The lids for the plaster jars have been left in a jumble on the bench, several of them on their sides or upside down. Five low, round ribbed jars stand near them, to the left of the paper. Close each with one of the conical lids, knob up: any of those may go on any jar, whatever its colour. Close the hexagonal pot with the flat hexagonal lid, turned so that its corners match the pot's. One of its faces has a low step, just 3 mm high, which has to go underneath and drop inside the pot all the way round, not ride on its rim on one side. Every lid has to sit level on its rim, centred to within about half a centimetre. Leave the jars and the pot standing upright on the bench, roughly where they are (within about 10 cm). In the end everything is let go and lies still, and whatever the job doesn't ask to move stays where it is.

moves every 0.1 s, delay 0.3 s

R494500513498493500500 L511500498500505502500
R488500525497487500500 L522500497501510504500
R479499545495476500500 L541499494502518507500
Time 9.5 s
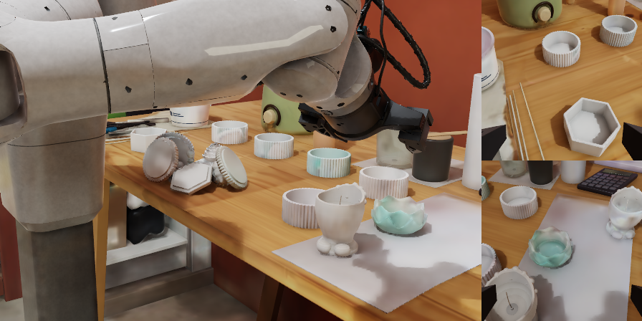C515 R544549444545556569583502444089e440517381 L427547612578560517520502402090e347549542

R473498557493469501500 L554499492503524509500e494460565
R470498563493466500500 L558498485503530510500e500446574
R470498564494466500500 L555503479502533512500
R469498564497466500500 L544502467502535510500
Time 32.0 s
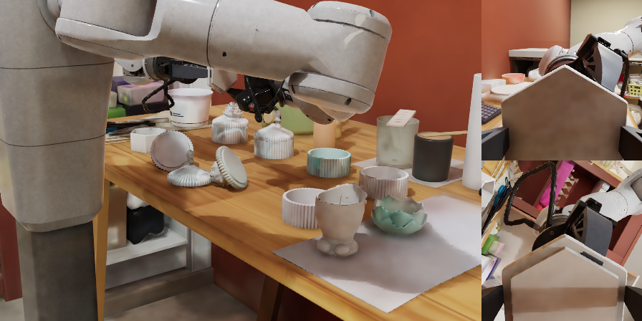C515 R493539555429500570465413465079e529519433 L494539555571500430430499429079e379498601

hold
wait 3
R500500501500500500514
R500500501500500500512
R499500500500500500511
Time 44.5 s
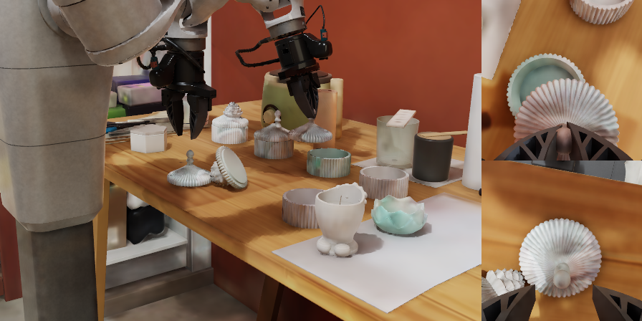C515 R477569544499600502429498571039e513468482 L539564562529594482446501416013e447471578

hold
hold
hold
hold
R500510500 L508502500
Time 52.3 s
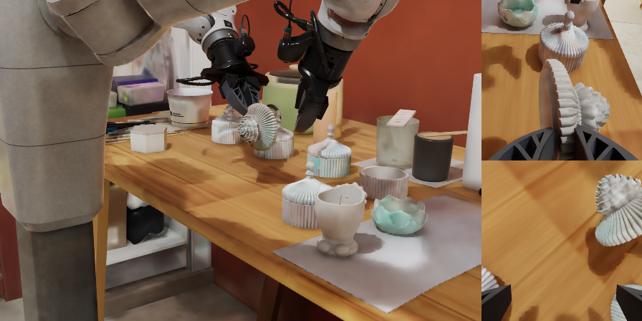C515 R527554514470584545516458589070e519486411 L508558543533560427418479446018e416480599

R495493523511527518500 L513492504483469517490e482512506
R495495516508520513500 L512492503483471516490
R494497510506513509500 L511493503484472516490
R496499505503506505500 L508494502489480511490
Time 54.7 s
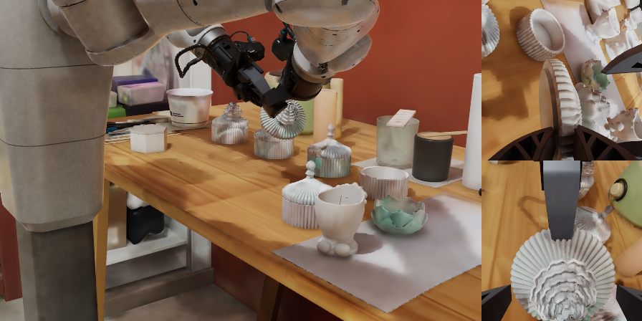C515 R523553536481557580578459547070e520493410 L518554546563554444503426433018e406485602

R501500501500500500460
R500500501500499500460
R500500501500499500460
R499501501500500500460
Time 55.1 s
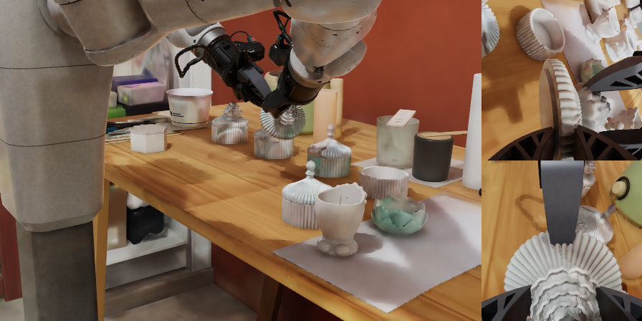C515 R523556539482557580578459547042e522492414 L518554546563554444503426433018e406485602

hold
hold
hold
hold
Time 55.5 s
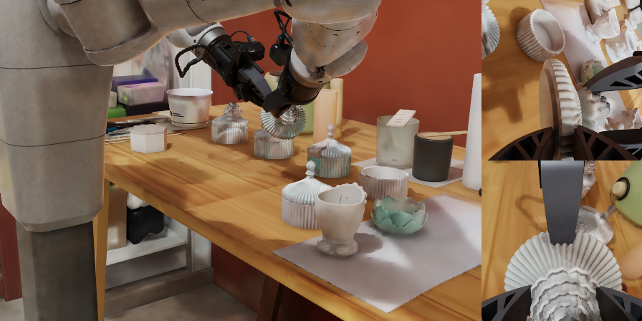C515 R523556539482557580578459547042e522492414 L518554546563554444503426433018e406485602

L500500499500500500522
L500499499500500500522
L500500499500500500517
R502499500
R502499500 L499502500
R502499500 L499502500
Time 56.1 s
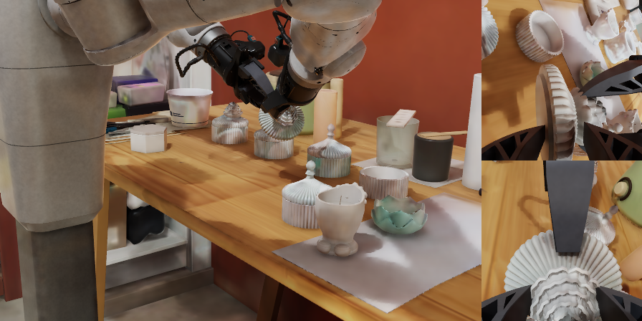C515 R522556540481557580578459548042e522492415 L518553546563553444503426433037e406485602

R502499500
L491494508
L482486515
R511502495492503499490 L477476525
R522505491485505499490 L473472528
R537506487476509498490 L479476525
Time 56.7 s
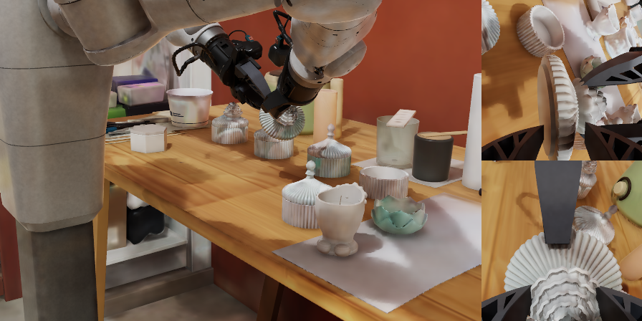C515 R522556540481557580578459548042e522491415 L515553547562554443503426433038e403485602

R549509482468512497490 L486481519
R554507482465512497490 L493490509
R555509481464513497490 L499496504
R551509483467512496490
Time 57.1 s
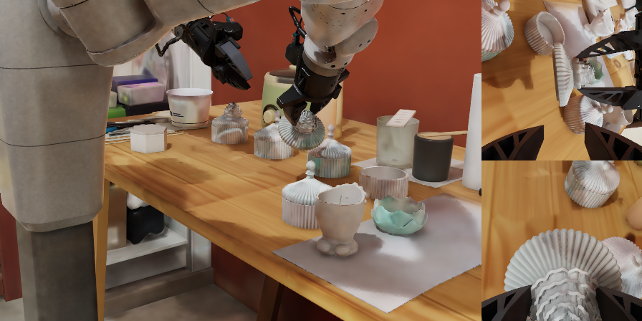C515 R533560533489578561583473549042e523485422 L506544556562554443503426433038e389486602

R545509484470510497490
R533508488478507498490
R524505493486505497490
R512503496493503498490
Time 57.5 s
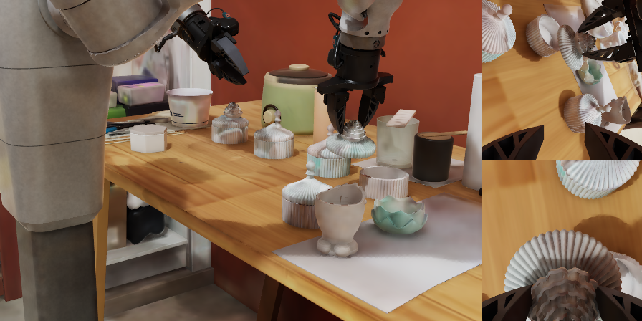C515 R554563525498598518591495541042e525474445 L505543558563554444503426433038e386487601

R504502499
hold
hold
hold
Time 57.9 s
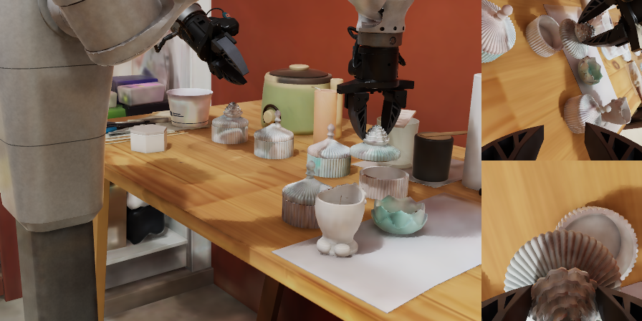C515 R562565522500600501593499536042e524474459 L505543558563554444503426433038e386487601

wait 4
R506505505
R511511511
R514514515
R514514516
R510513512500499499490
R505512507
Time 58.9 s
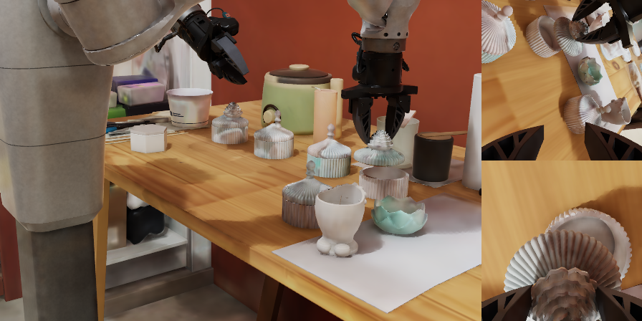C515 R564567523500600500593500536042e525476462 L505543558563554444503426433038e386487601

R502510504
R501509502
R500504502
R499501502
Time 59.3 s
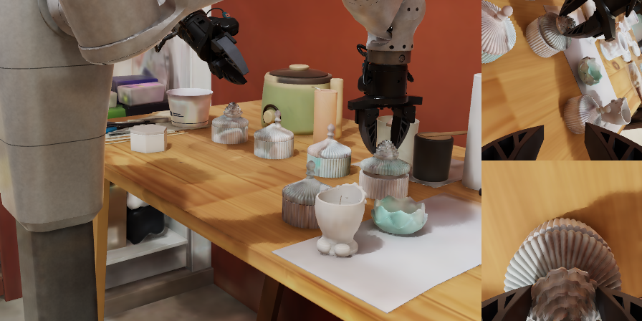C515 R568574528501600499593499536042e525481469 L505543558563554444503426433038e386487601

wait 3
R499500501500500500522
R499500501500500500522
R500500501500500500519
hold
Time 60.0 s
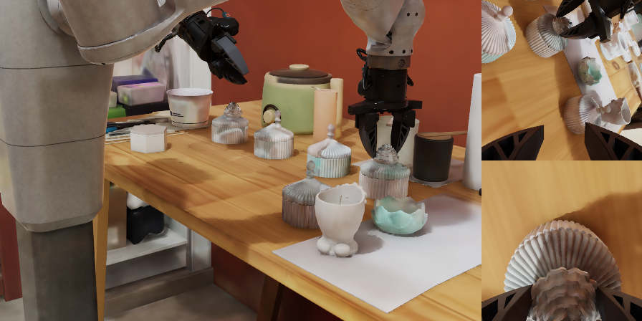C515 R568575528501600499593499536043e525483469 L505543558563554444503426433038e386487601

hold
hold
hold
R500487500
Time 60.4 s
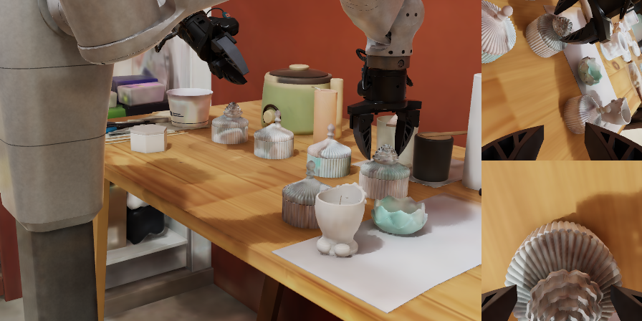C515 R568575528501600499593499536063e525482469 L505543558563554444503426433038e386487601

R499474500
R501460500
R501455499
R502463500
R503474500
R501488499
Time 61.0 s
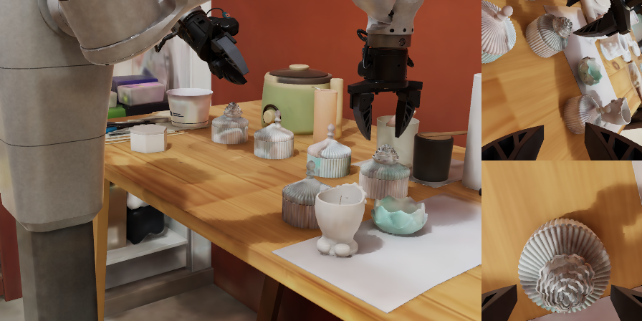C515 R567564528500600499593500536063e524478468 L505543558563554444503426433038e386487601

R502495499
hold
hold
hold
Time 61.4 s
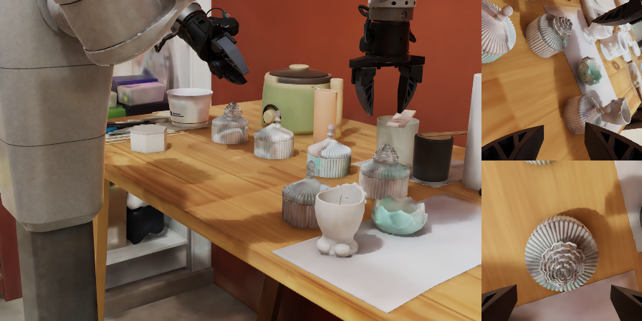C515 R568555529501600500593499536063e522473468 L505543558563554444503426433038e386487601

hold
hold
hold
hold
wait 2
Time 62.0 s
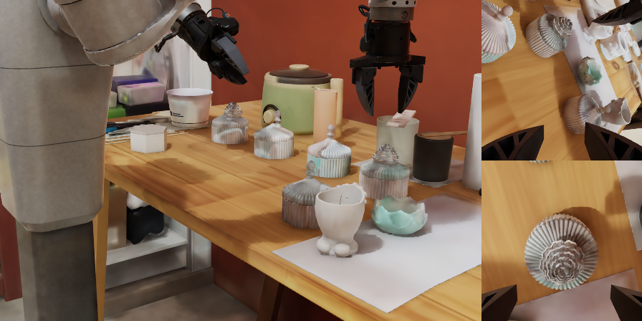C515 R568555528501600499593499536063e522473468 L505543558563554444503426433038e386487601

hold
hold
hold
hold
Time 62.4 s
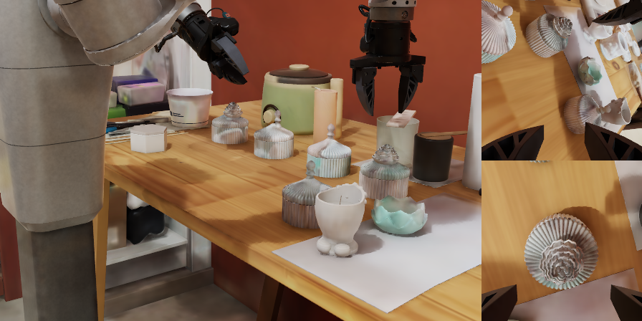C515 R568555528501600499593499536063e522473468 L505543558563554444503426433038e386487601

hold
hold
hold
hold
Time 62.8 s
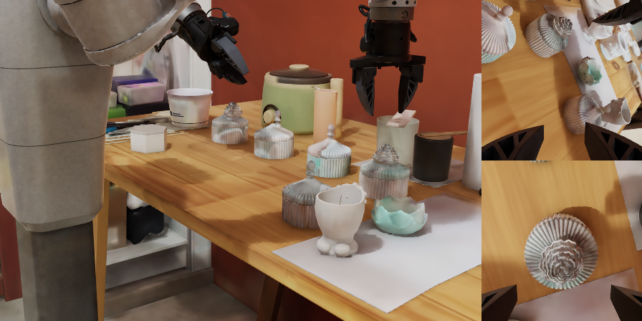C515 R568555528501600499593499536063e522473468 L505543558563554444503426433038e386487601

done
